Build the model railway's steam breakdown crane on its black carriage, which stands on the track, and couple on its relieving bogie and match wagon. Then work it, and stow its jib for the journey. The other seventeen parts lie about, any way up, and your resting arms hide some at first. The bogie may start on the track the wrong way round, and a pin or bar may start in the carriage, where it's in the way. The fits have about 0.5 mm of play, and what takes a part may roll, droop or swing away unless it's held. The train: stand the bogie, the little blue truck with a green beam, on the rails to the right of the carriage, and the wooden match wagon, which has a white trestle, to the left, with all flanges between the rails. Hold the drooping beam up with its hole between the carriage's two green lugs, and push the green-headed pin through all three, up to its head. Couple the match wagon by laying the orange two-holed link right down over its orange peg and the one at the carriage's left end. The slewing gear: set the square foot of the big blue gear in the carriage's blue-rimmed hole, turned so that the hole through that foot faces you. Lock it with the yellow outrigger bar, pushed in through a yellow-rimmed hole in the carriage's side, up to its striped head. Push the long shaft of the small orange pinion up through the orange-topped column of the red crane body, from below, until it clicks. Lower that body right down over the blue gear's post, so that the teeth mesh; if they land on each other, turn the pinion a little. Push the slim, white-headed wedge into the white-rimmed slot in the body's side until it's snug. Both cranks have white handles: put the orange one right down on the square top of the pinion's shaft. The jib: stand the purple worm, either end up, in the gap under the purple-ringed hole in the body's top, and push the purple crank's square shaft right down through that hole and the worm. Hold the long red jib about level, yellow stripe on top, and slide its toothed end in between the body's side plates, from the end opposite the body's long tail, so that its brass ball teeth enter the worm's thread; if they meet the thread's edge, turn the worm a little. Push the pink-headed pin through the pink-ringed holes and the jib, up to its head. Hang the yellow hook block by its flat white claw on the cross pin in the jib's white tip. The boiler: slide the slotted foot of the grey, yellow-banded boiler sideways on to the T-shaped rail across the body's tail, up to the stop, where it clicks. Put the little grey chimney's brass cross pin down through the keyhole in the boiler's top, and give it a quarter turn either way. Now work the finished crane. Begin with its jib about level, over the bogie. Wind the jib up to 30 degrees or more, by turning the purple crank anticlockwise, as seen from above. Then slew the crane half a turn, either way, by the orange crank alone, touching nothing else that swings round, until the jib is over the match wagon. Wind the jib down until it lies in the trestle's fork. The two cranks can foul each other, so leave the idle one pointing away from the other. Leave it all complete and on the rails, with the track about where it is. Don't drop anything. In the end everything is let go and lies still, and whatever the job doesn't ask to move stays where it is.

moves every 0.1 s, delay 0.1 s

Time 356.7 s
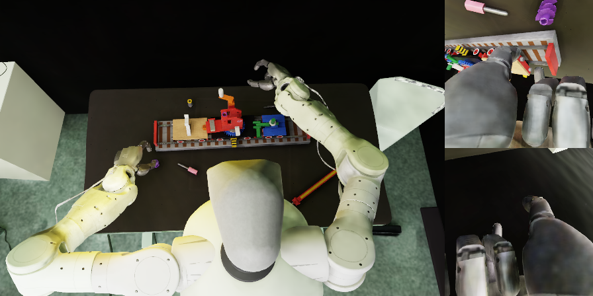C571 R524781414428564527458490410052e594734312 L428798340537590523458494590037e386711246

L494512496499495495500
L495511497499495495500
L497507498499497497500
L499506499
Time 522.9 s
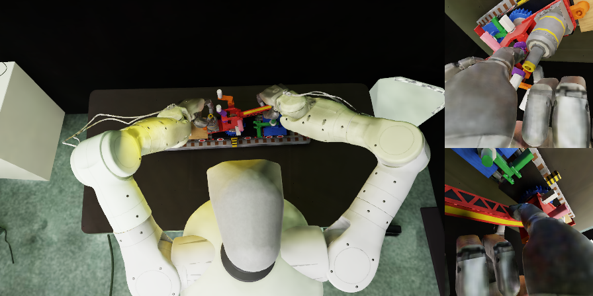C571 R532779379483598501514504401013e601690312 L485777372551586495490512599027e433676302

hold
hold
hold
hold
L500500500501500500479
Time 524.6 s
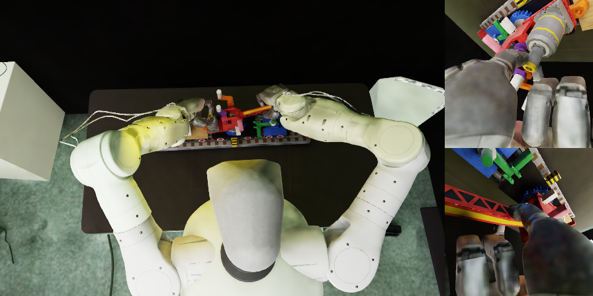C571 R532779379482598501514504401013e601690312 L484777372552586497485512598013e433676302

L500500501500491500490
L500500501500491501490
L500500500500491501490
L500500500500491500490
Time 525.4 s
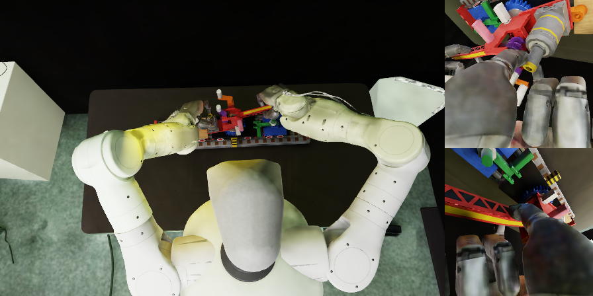C571 R532779379482598501514504401013e601690312 L484777372550586511460512591013e435674302

L500500500500491500490
L500500500500491500490
L501500500500491500490
L501500501500491500490
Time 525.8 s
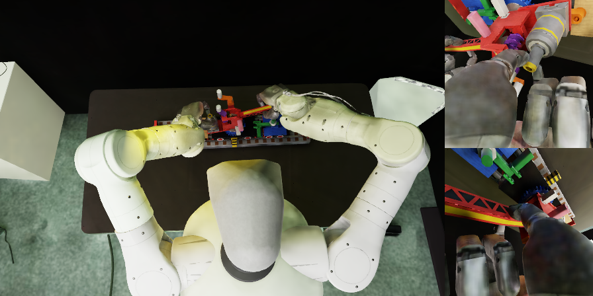C571 R532779379482598501514504401013e601690312 L484777372548586518448512585013e437674302

L500500501500491500490
L500500500500491500490
L500500500500490500490
L500500500500490500490
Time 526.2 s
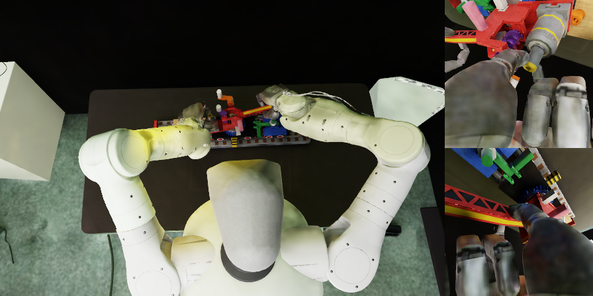C571 R532779379482598501514504401013e601690312 L484777372545586524437512577013e439674303

L500500500500491500490e517495501
L501500500500491500490e520494501
L501500500500491501490
L500500500500491500490
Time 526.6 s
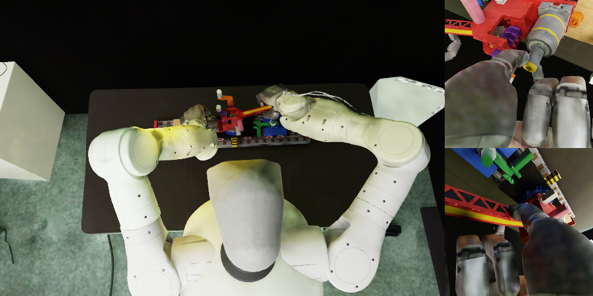C571 R532779379482598501514504401013e601690312 L484777372541586530427512567013e445673304

L500500500500491500490
L500500500500491500490e518497500
L501500500500491500490e521496500
L501500500500491500490
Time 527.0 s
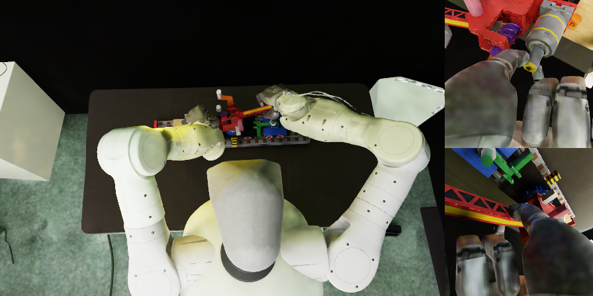C571 R532779379482598501514504401013e601690312 L484777372537586535419512557013e449673304

L500500500500491500490
L500500500500491500490
L500500500500491500490e520498499
L501500500500491500490e523497498
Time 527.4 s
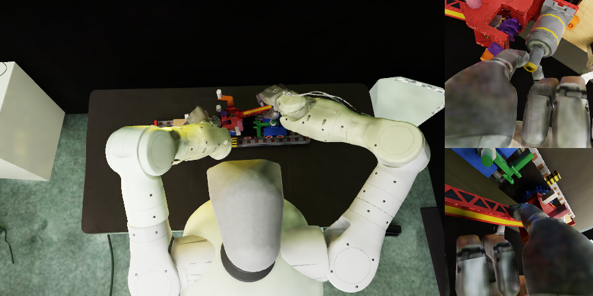C571 R531779379482598501514504401013e601690312 L484777372532586540412512545013e454673305

L501500500500491501490
L500500500500495500490
hold
hold
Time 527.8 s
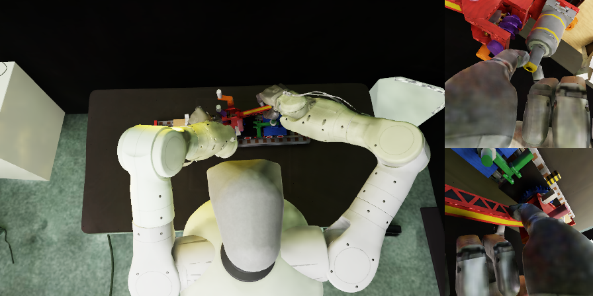C571 R531779379482598501514504401013e601690312 L484777372529586542408512539013e459672305

hold
hold
R500500500500500500514 L501500500500500500514
hold
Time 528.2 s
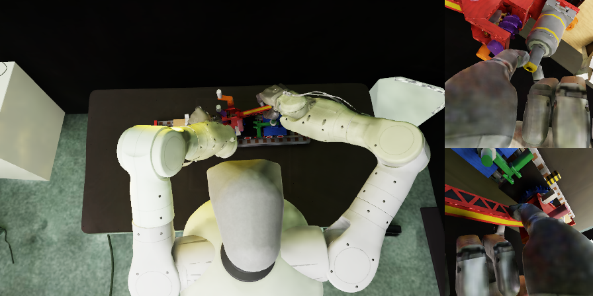C571 R532779379482598501514504401014e601690312 L484777372529586542408512539013e459672305

R499500500500500500496 L500501500500500500496
R499500500500500500491 L500500500500500500490
hold
hold
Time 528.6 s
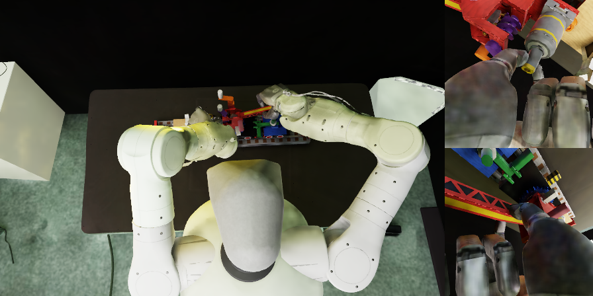C571 R531779379483598501514504401015e601690312 L484777372529586542409512539015e459672305

hold
hold
R501500500500500500511 L500500500500500500511
R501499500500500500511 L500500499500500500511
R502498499500500500513 L499499498500500500513
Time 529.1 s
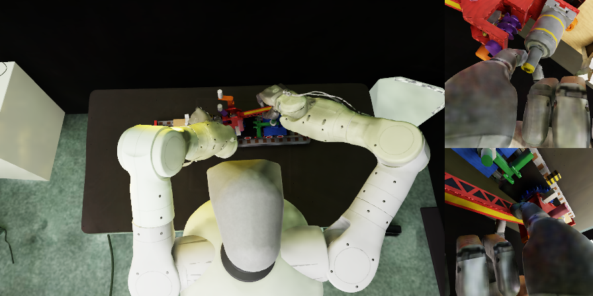C571 R532779379483598501514504401021e601690312 L484777372529586542408512539020e459672305

R503498499500500500510 L499499497500500500509e509495496
R502499500500500500505 L500499498500500500505e509495496
hold
R501497500 L499500497
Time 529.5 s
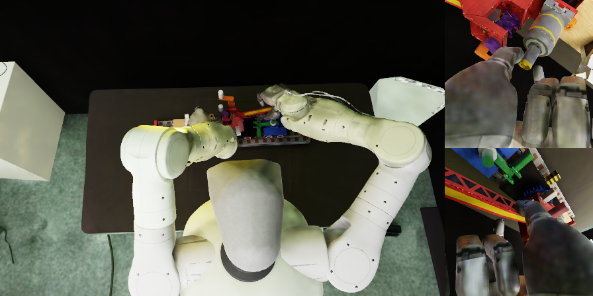C571 R532778379482598501514504401029e602690312 L483777372529586543408512538028e461671304

R501495500 L498499495
R501494500 L498498495
R501495499 L498498496
R501495500 L498498496e505495496
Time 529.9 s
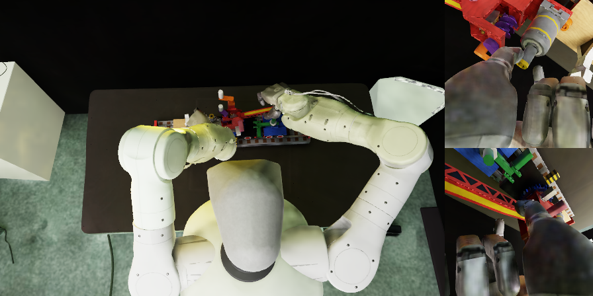C571 R532776379482598501514504401029e602689311 L483776370529586542408512538028e461669303

R501495500e498493499 L499498496e507495496
R501496500e497492499 L500499497
R500496500 L499499497
R500496500 L498499497
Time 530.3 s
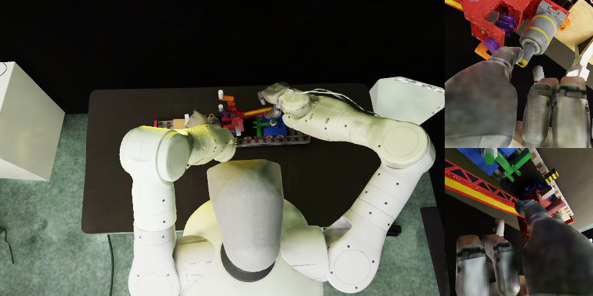C571 R533774379483598501514504401029e602687311 L482775368529586542408512538028e461668302

R501496500 L498499497
R501496500 L499499497
R501496500 L499499497
R500497500 L499499497
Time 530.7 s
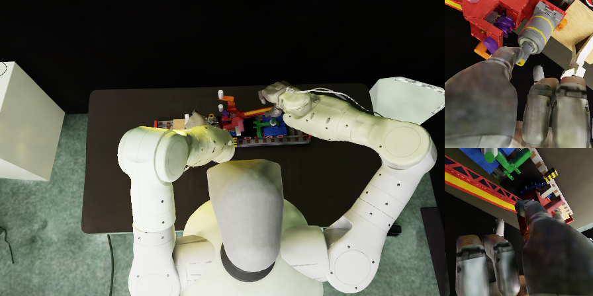C571 R533773379483598501514504401029e602686310 L481775367529586542408511538028e461667301

R500497500 L499499497
R501496500 L499498497
R501496500 L499498497e504496497
R501497500 L499499497e505497497
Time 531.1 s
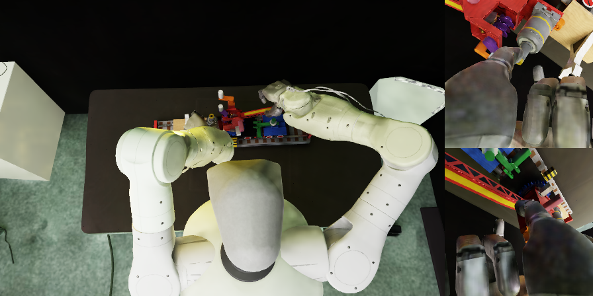C571 R533771379483598501514504401029e602685310 L481774366529586543408512538028e461666301

Re497495500
Re497495500
hold
hold
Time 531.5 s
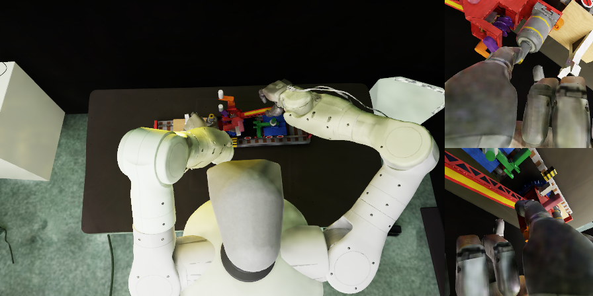C571 R533771379483598501514504401029e602684309 L481774366529586542408512538028e461666300

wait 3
R505483514
R510466528500501500500
R511475523500503500500
R510491512500504500500
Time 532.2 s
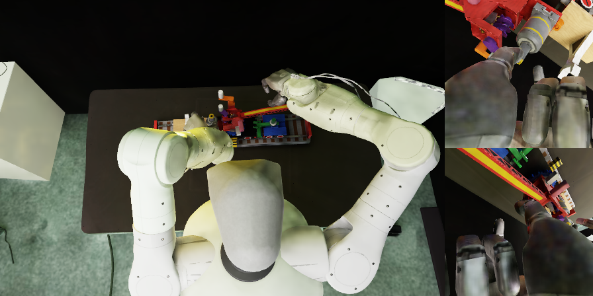C571 R536762387482598502512504401029e601682309 L481774365529586542408512539028e461666300

R510497508500504500500
R511497509500504500500
R511497509500503500500
R510497509500503500500
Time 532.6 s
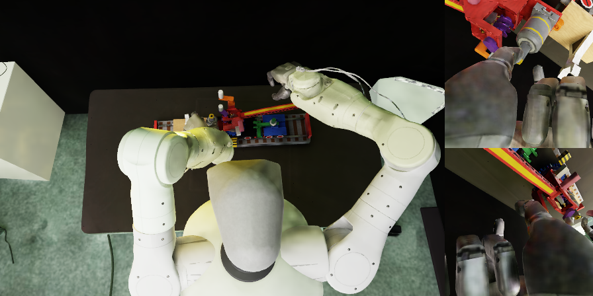C571 R540761391482598503507504400029e601682309 L481774365529586542408512539028e461666300

R510496509500504500500
R508497507500503500500
R509500506500503500500
R511503506499503500500
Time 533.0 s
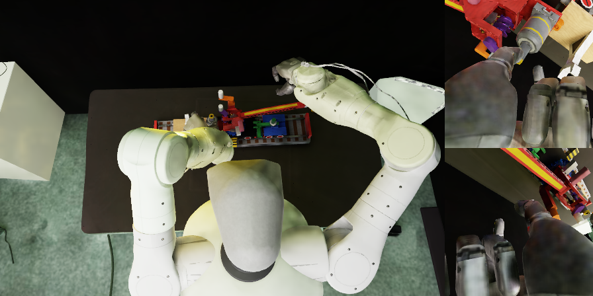C571 R544760394482598504502504400029e602682309 L481774365529586542408512539028e461666300

R513504506499503499500
R513504506500503499500
R512504506500503500500
R512504506500503500500
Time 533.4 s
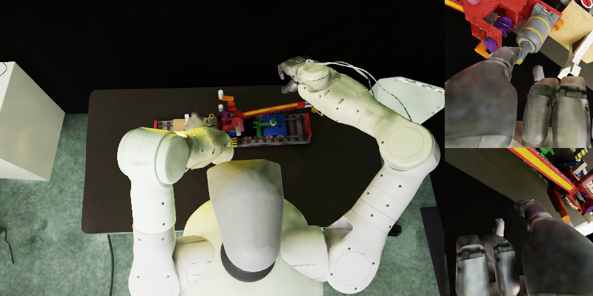C571 R549761397483598504498504400029e602683309 L481774365529586542408512539028e461666300

R512504506500503500500
R511503505
R511504504500503500506
R511506504500503500506
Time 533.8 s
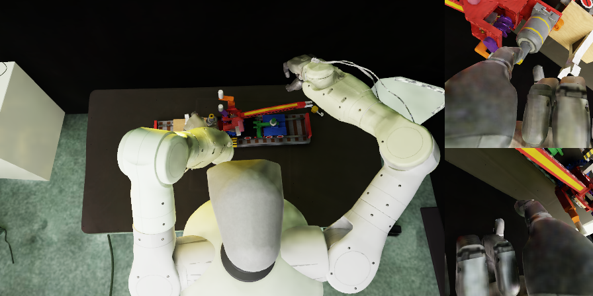C571 R553763399483598505494504400032e602685309 L481774365529586542408512539028e461666300

R512507504500503500500
R512507504500503500500
R512507505
R512507505500503500500
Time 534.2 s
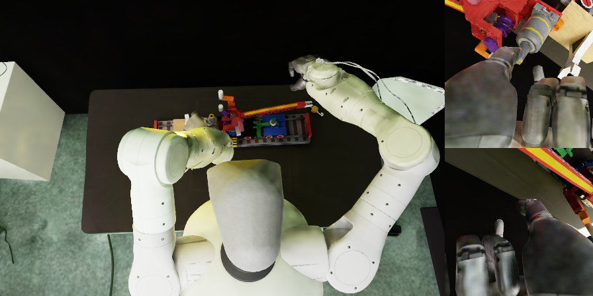C571 R558766401483598506490504401034e603687310 L481774365529586542408512539028e461666300

R512507504500503500500
R511507503500503500500
R510507503
R511508503500502500500
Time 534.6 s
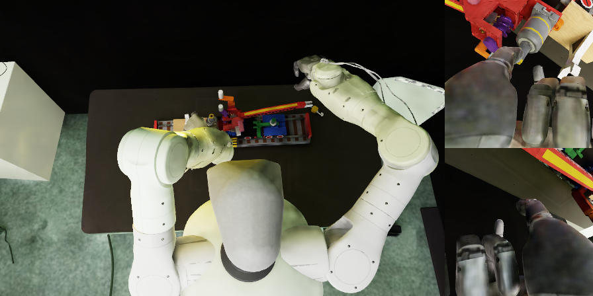C571 R563768403484598506486504401034e604689310 L481774365529586542408512539028e461666300

R511509502500503500500
R511509502
R511509502500503500500
R511510502
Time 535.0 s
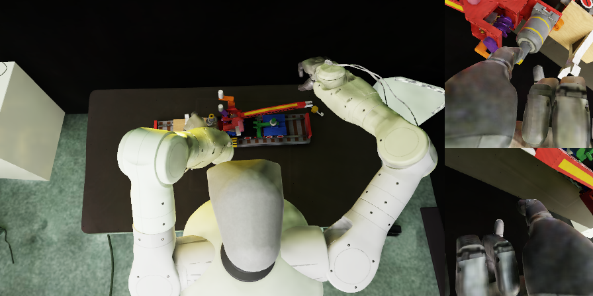C571 R567772404484598507483504402034e604691310 L481774365529586542408512539028e461666300

R511509502500503500500
R510508502
R510509501500502500500
R510510501500502500500
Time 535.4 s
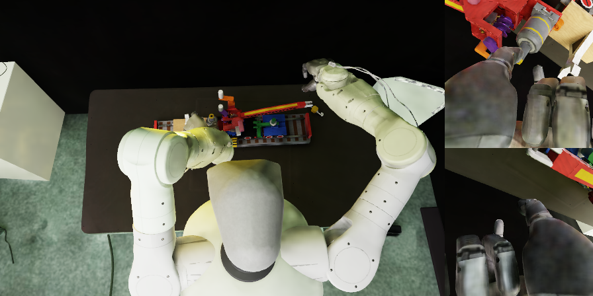C571 R571776405484598507480504402034e604693311 L481774365529586542408512539028e461666300

R510510501500503500500
R509510500
R510511500500503500500
R510511501
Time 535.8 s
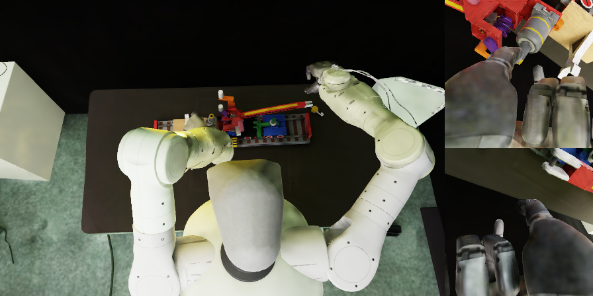C571 R575780405484598508476504403034e605695311 L481774365529586542408512539028e461666300

R510511501500503500500
R508509500
R508510500500502500500
R508511499500502500500
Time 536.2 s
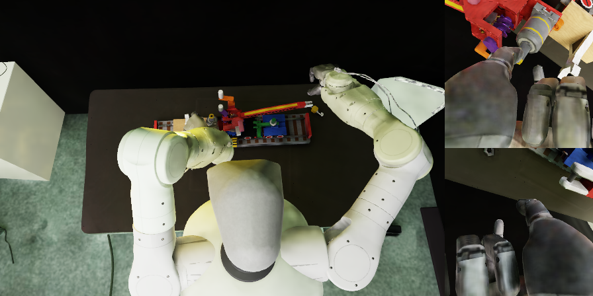C571 R579784406484598509473504404034e605698311 L481774365529586542408512539028e461666300

R508512498500503500500
R509512499
R509512499500503500500
R508512499
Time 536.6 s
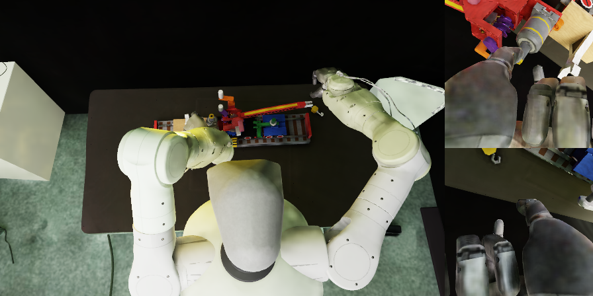C571 R582789405485598509469504405034e605700312 L481774365529586542408512539028e461666300

R508512499500502500500
R507510499500502500500
R506510498500503500500
R505512497
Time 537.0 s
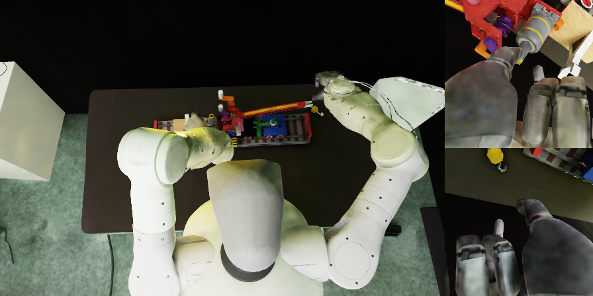C571 R585794405485598510466504406034e605703312 L481774365529586542408512539028e461666300

R505513496500503500500
R506513496
R506513497500503500500
R506513497
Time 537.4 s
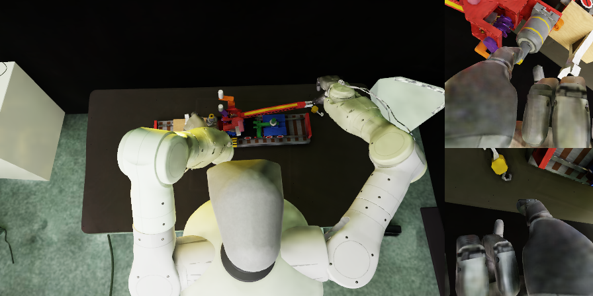C571 R588799404485598511463504407034e605706312 L481774365529586542408512539028e461666300

R505512497500502500500
R504511497500502500500
R503510496
R501509496
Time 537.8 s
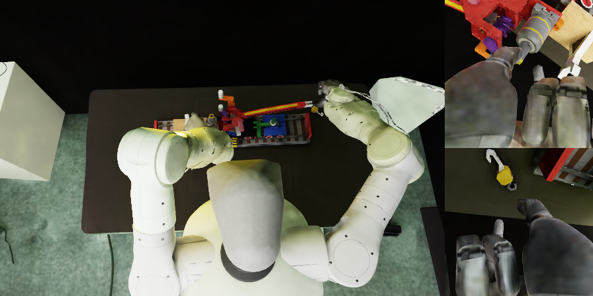C571 R589804402486598511461505408034e605708312 L481774365529586542408512539028e461666300

R501509496
R502508497
R502507497
R500506497
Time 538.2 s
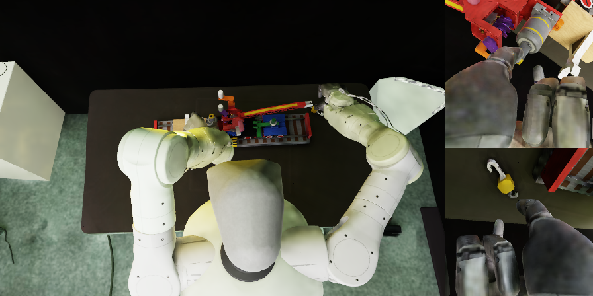C571 R590807401486598511460505408034e605710312 L481774365529586542408512539028e461666300

R500506497
R501505498
R501505498
R501504498
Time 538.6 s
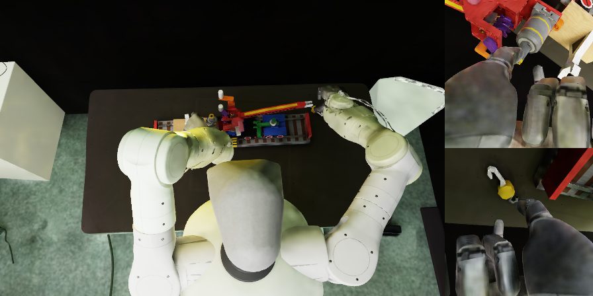C571 R590809400486598511460504408034e605711312 L481774365529586542408512539028e461666300

R500504498
R500504499
R501503499
R500503498
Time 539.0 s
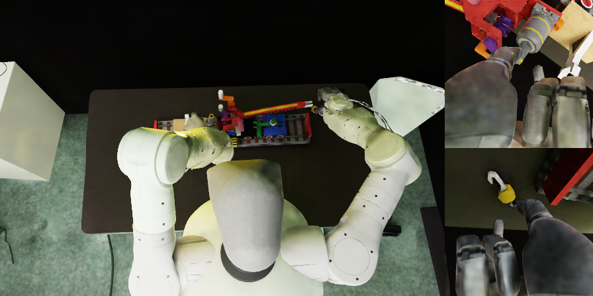C571 R591811399486598511460504408034e605712312 L481774365529586542408512539028e461666300

R500503498
R501504498
R501503499
R501503499
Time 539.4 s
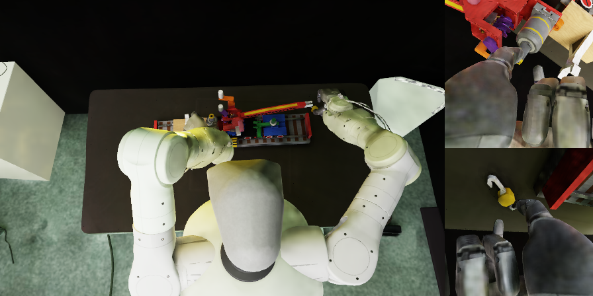C571 R591812398486598511460504408034e605713312 L481774365529586542408512539028e461666300

R501503499
R500504498
R500503499
hold
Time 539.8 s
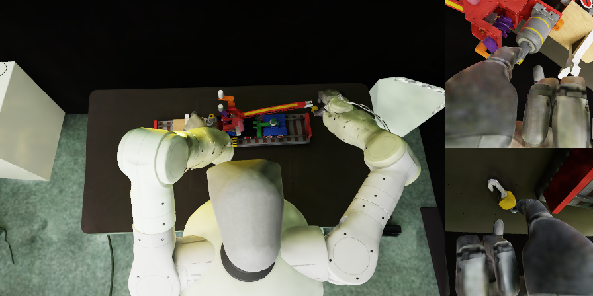C571 R591814398486598511460504408034e605713312 L481774365529586542408512539028e461666300

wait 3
R500501500
R499503501
R499503502500501500500
R499503502
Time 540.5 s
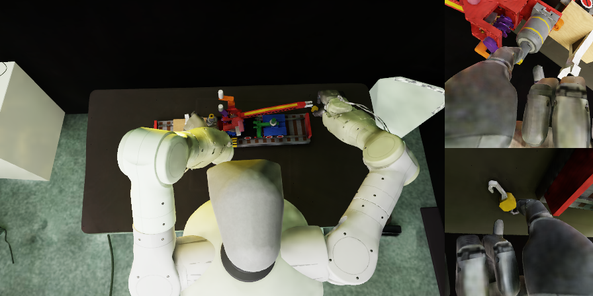C571 R591814398486598511460505408034e605714312 L481774365529586542408512539028e461666300

R499503501
R498503501
R499503501
R499503501
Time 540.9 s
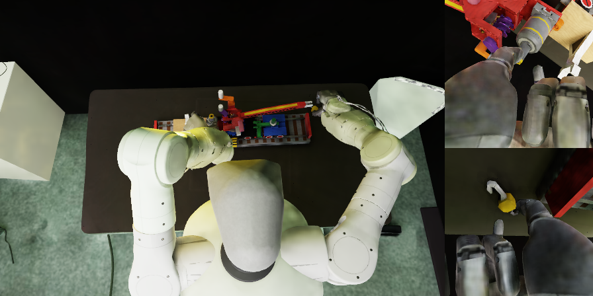C571 R590816399486598511460505409034e604715313 L481774365529586542408512539028e461666300

R499503502501501500500
R499503502
R499504501
R499504500
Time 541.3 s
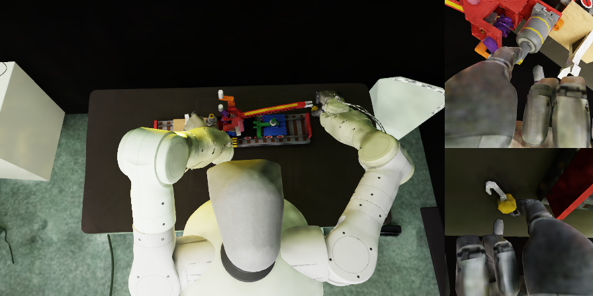C571 R590817399486598512459505409034e603717313 L481774365529586542408512539028e461666300

R499504500
R500503500
R500503500
R500503500
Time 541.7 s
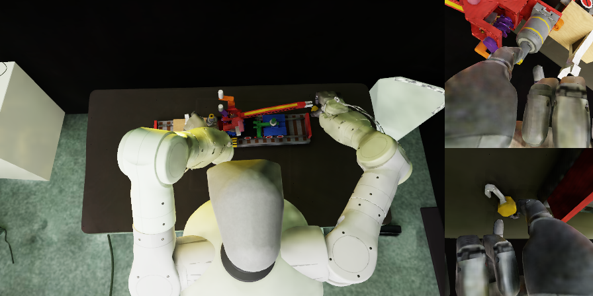C571 R590818399486598512459505409034e602718313 L481774365529586542408512539028e461666300

R499504500
R499504500
R500504500
R500502500
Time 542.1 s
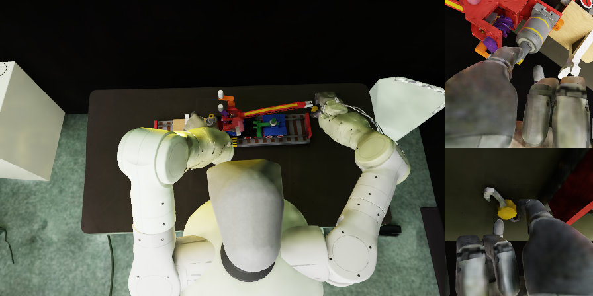C571 R590820399486598512459505409034e601719313 L481774365529586542408512539028e461666300

R500502500
R500503500
R499504500
R499503500
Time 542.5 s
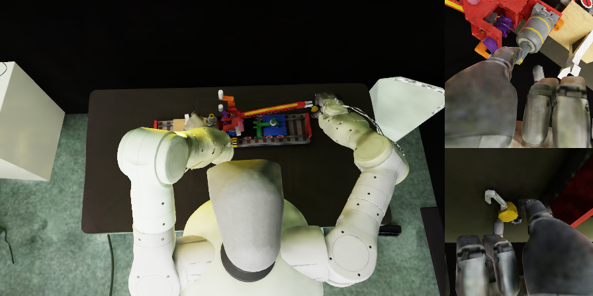C571 R590821399486598512459505409034e601720314 L481774365529586542408512539028e461666300

hold
hold
hold
hold
R500500500500500501474
